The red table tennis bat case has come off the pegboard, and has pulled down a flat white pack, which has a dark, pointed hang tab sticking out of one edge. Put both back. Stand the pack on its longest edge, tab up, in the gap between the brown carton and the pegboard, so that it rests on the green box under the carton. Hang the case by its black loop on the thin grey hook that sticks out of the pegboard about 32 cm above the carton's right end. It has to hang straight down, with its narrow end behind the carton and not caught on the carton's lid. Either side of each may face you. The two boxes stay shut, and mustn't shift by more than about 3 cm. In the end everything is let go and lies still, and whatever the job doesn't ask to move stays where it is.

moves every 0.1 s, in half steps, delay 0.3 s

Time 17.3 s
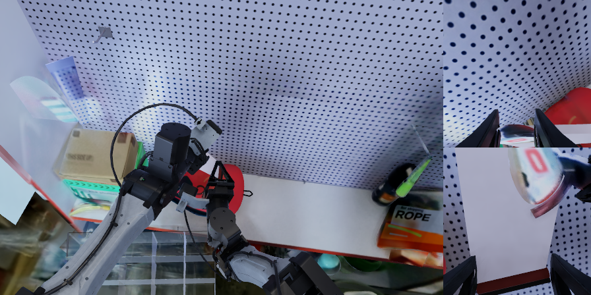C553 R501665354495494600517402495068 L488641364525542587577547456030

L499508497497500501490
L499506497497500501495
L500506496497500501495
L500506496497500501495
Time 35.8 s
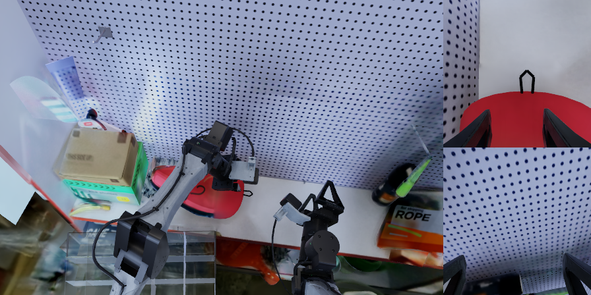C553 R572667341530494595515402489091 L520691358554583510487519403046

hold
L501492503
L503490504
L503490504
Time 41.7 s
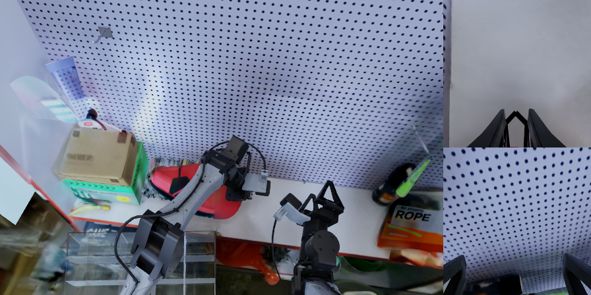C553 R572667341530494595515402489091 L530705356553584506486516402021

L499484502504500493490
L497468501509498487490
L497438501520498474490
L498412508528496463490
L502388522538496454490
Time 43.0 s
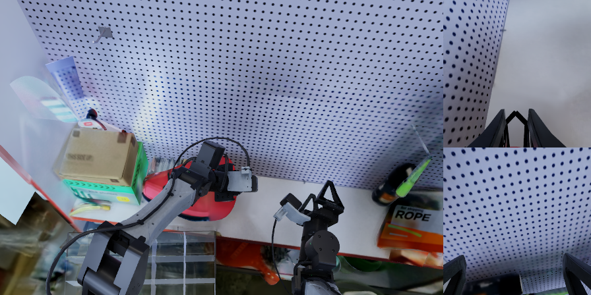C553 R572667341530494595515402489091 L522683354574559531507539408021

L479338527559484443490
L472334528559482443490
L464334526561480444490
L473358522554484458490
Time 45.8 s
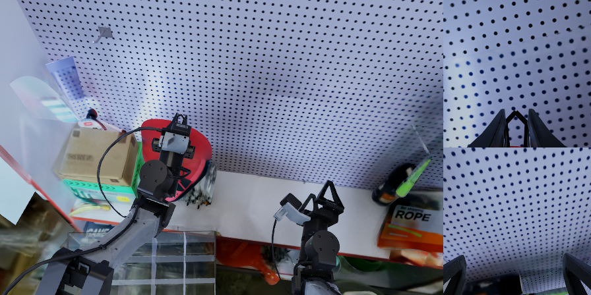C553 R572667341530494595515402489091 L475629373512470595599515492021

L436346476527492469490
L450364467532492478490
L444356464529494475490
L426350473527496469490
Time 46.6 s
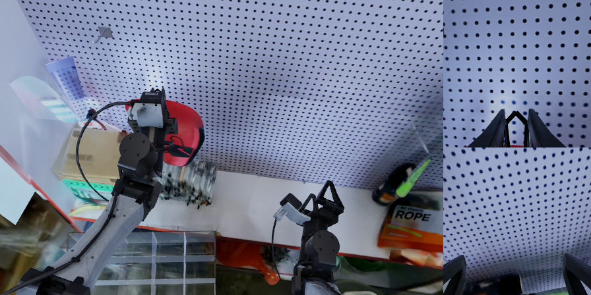C553 R572667341530494595515402489091 L461610377498471596600495500021

L417362468530500473490
L430376466533500481490
L452388462532502485490
L464392461532504485490
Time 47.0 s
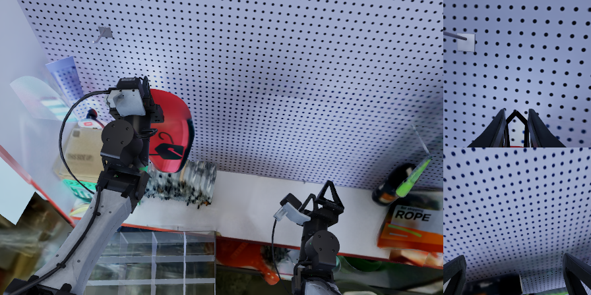C553 R572667341530494595515402489091 L452604377493472596599486503021

L464384461534506486490
L458374460537504486490
L452372459539500486490
L465382459539500491490
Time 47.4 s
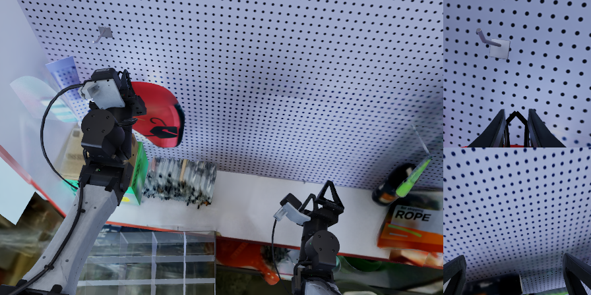C553 R572667341530494595515402489091 L444603378491476597598480504021

L477392461538502493490
L483400464535504494490
L481398463535502494490
L477394463537500494490
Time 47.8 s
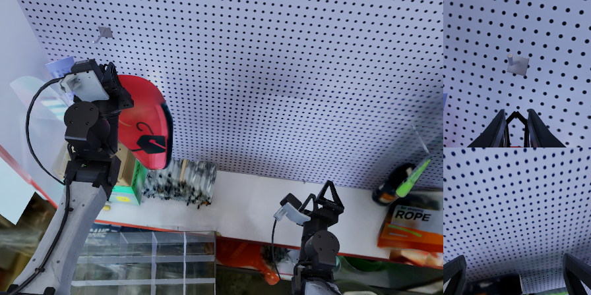C553 R572667341530494595515402489091 L438599378488475596597475505021

L477392463537500494490
L478394464537500494490
L482398466537502494490
L489402465538502497490
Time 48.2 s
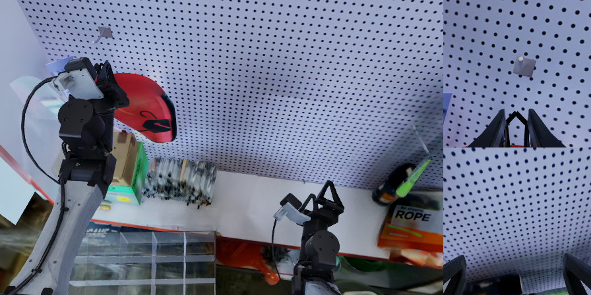C553 R572667341530494595515402489091 L435598378488476596596473505021

L493404467537502499490
L497406467537500499490
L497406467537500499490
L495406466537500499490
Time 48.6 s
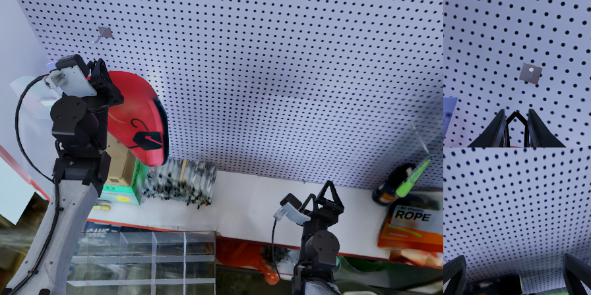C553 R572667341530494595515402489091 L433597378488476596596471505021

L495406466537500499490
L496412469536500501490
L497424471532500499490
L497440476527500501490
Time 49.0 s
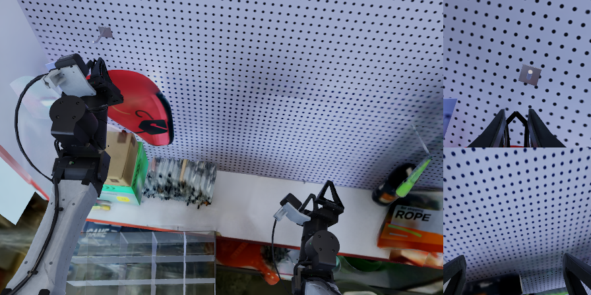C553 R572667341530494595515402489091 L433595378488475596595471504021

L499454481522500500490
L499464484518498500490
L499474488512498499490
L499486493506498501490
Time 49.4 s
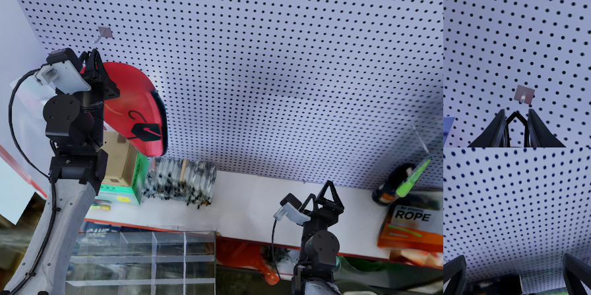C553 R572667341530494595515402489091 L433588376488466593595470502021

L499496497
hold
hold
hold
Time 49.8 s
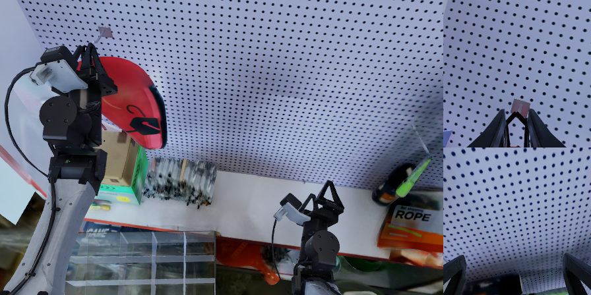C553 R572667341530494595515402489091 L433585374488461591595470500021

L502504501
L502504501
L502504501
hold
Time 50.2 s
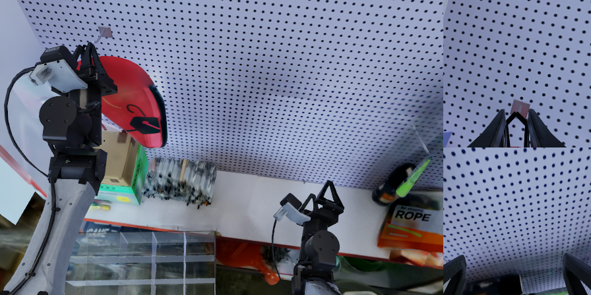C553 R572667341530494595515402489091 L433584374488461591595470500021

hold
hold
hold
hold
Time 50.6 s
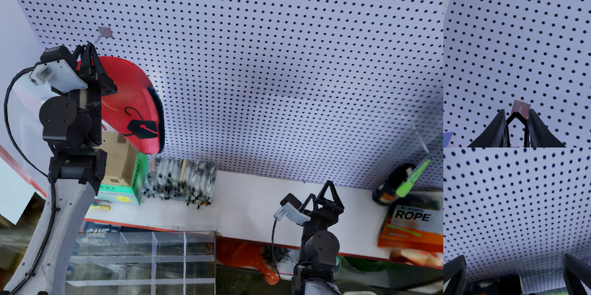C553 R572667341530494595515402489091 L433584374487461591596470500021

hold
hold
hold
hold
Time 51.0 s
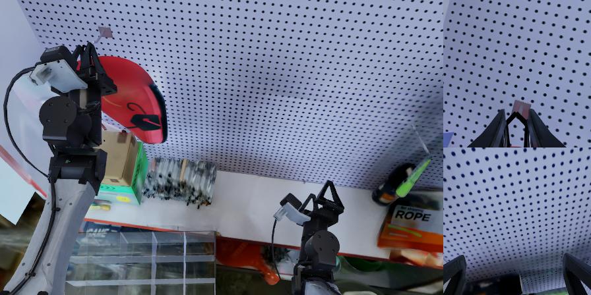C553 R572667341530494595515402489091 L432584374487461591596471501021

hold
hold
hold
hold
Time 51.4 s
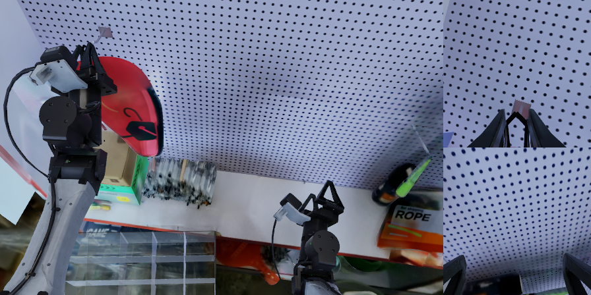C553 R572667341530494595515402489091 L432585374487461591596471501021

hold
hold
hold
hold
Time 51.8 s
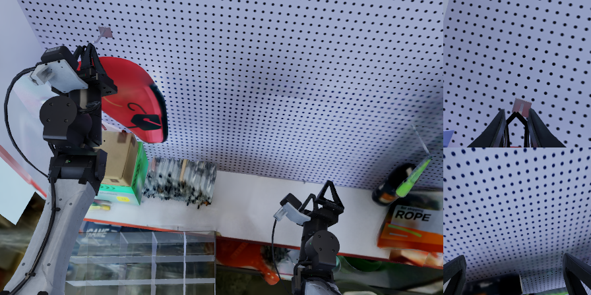C553 R572667341530494595515402489091 L432585374487462591596471501021

hold
hold
hold
hold
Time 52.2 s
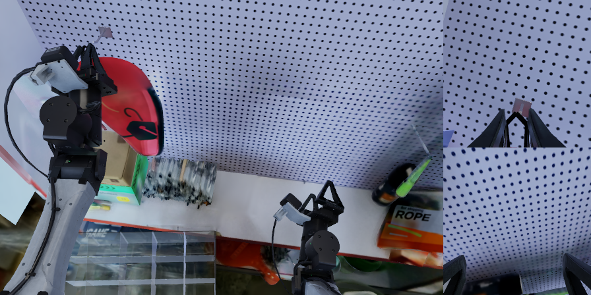C553 R572667341530494595515402489091 L432585374487462591596471501021

hold
hold
hold
hold
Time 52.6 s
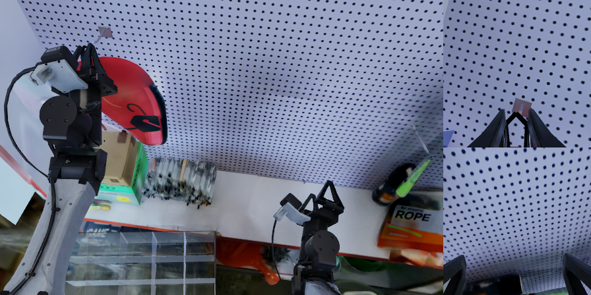C553 R572667341530494595515402489091 L432585374487462591596471501021

hold
hold
hold
hold
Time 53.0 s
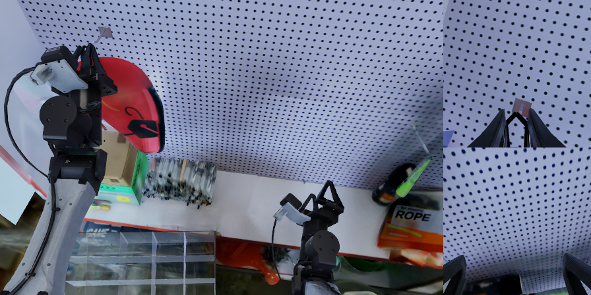C553 R572667341530494595515402489091 L432585374487462591596471501021

hold
hold
hold
hold
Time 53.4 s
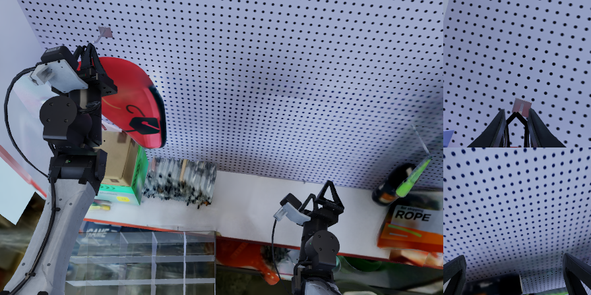C553 R572667341530494595515402489091 L432585374487462591596471501021

hold
hold
hold
hold
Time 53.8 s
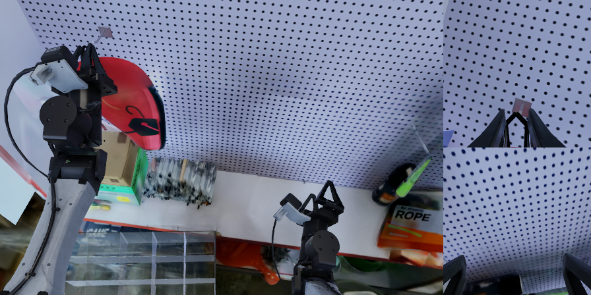C553 R572667341530494595515402489091 L432585374487462591596471501021

hold
hold
hold
hold
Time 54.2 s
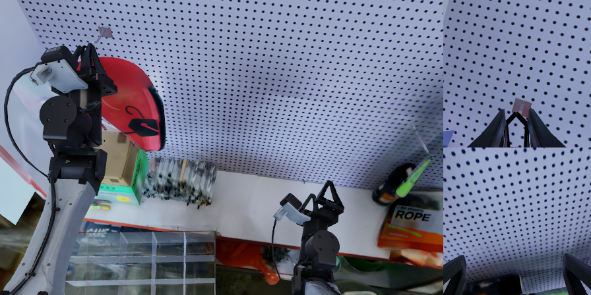C553 R572667341530494595515402489091 L432585374487462591596471501021

hold
hold
hold
hold
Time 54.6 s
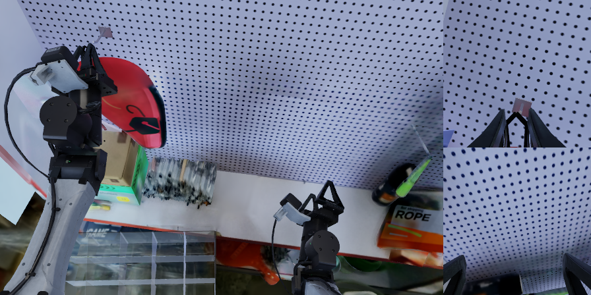C553 R572667341530494595515402489091 L432585374487462591596471501021

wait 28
L501500512
L500500522
L501498532
L501498541
L502508548
L503520551
L504526549494500499490
L504524547494500499490
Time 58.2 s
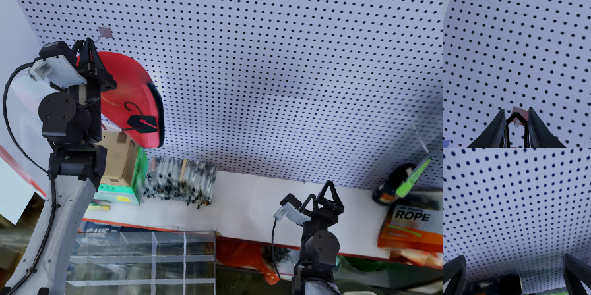C553 R572667341530494595515402489091 L432582376487459590596471500020

L505522546
L506518544
L505520546495502502490
L506522548
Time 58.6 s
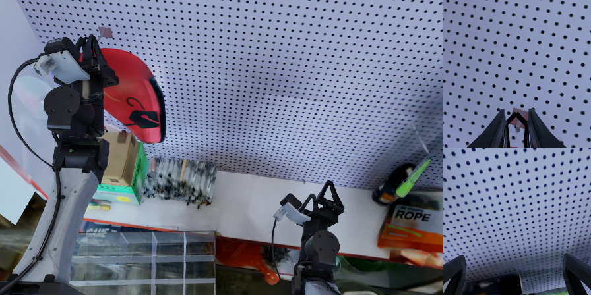C553 R572667341530494595515402489091 L433583380487459590596470500020

L507524551495500504490
L506524553495500506490
L506524544495500506490
L508522540494500508490
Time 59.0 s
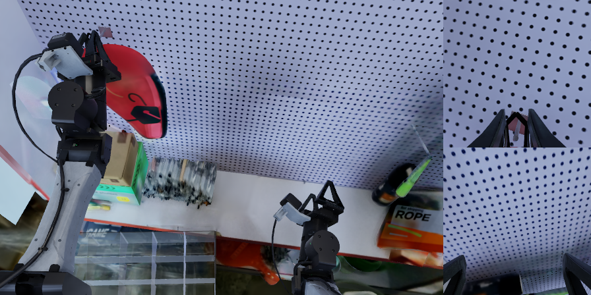C553 R572667341530494595515402489091 L433583384487458590595470500020

L507518538495500509490
L508516540494500511490
L510518541494500511490
L509522543494500511490
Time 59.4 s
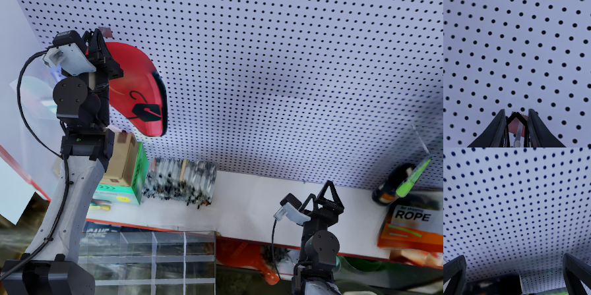C553 R572667341530494595515402489091 L433584387487458590596471500020

L509524543493500510490
L509524539493502510490
L508524531491502509490
L508524527492502507490
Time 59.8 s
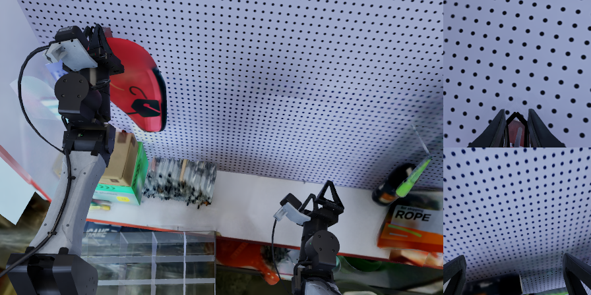C553 R572667341530494595515402489091 L433583390488457589596473500020

L507524526492500507490
L505522525495500506490
L505522525495500506490
L504520522495500506490
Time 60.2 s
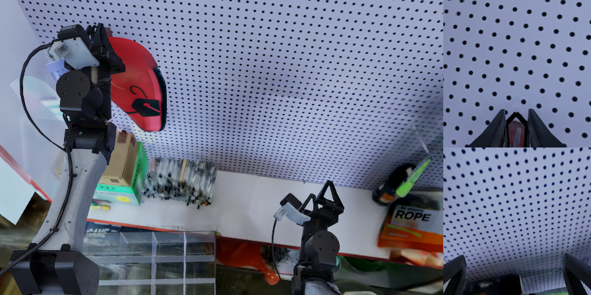C553 R572667341530494595515402489091 L434583391489458590597474500020

L503518515494500503490
L503510508
hold
L502492496
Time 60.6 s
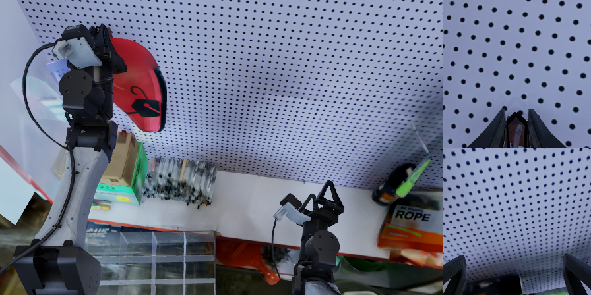C553 R572667341530494595515402489091 L434586394490460591597476500020

L502492496
L502494496
hold
hold
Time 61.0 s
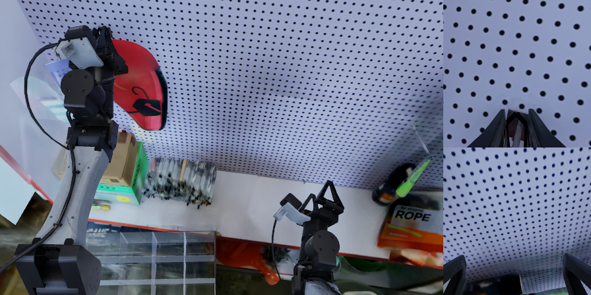C553 R572667341530494595515402489091 L434587394490460591597477501020

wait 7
L498498499501500503490
L498496499502500505490
L500494500502500510490
L503490499504500514490
L503488499504500518490
L503486499506500519490
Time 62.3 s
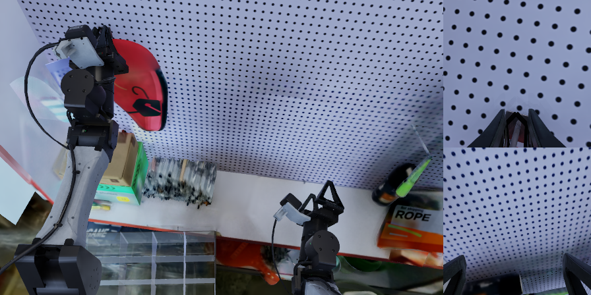C553 R572667341530494595515402489091 L435586394491460591597478500020

L500488500505500521490
L497490501505500521490
L498492499505500521490
L499494502505500521490
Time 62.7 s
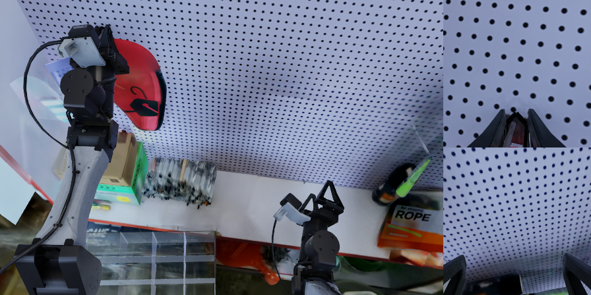C553 R572667341530494595515402489091 L436586394494459591599485500020

L499496502506500519490
L499498502504500518490
L499504502503500515490
L499510502502500513490
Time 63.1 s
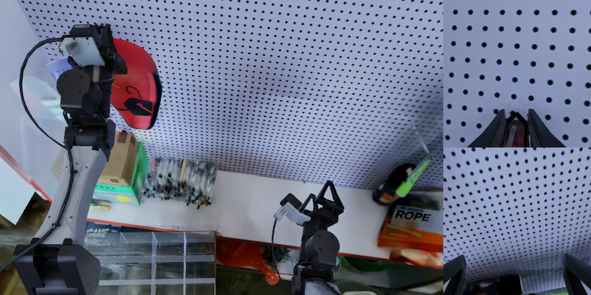C553 R572667341530494595515402489091 L436585393498457590600492499020

L498514504502500510490
L500522504501500507490
L499526506499500506490
L497528505497500505490
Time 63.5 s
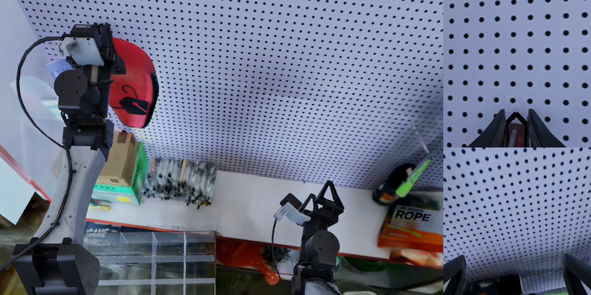C553 R572667341530494595515402489091 L436584393500455590600497499020

L496520503
L496512500
L496506498
L496506498
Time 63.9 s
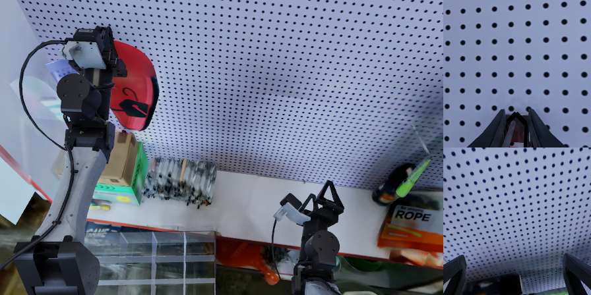C553 R572667341530494595515402489091 L436587394500456590600497498020

L496506498
L498506499
hold
L504498497
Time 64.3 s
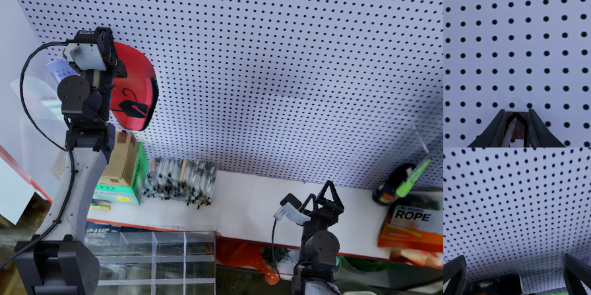C553 R572667341530494595515402489091 L436587394500455589600498499020

L504500497
hold
hold
hold
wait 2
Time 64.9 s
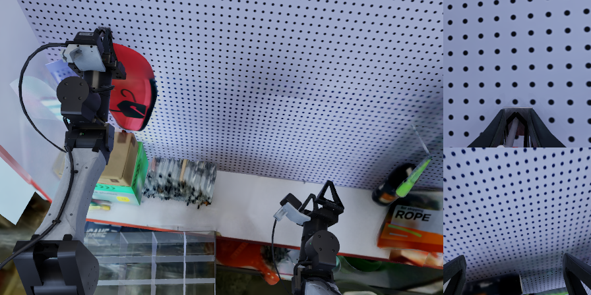C553 R572667341530494595515402489091 L435588394500456590600499499020

L500500500500500500516
L500500500500500500516
L500500500500500500514
L497514510
L496536525489498499500
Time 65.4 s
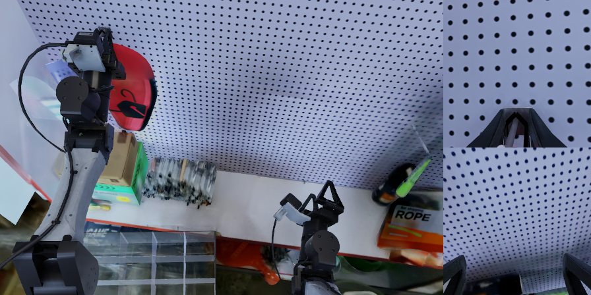C553 R572667341530494595515402489091 L436586392501454589600500499035

L497546532487498500500
L494544511487498500500
L490542488487498500500
L489536460489500499500
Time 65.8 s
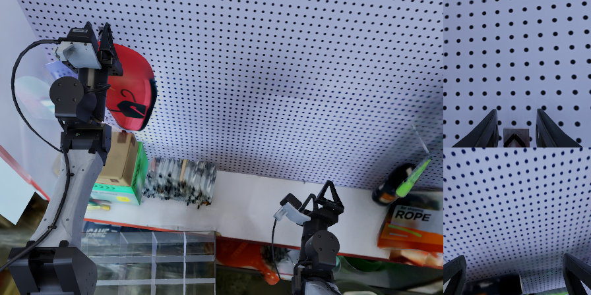C553 R572667341530494595515402489091 L436582390501451587600500498035

L488502428
L482478405500500500500
L478474400500500500500
L475502419484502501505
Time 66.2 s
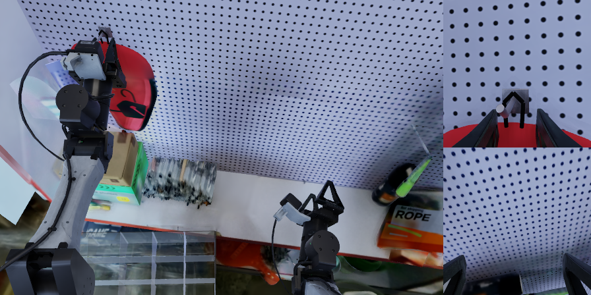C553 R572667341530494595515402489091 L436593389501461592600500498035

L474540446468504501505
L472576472453506500506
L473600486442506499500
L474610489437506499506
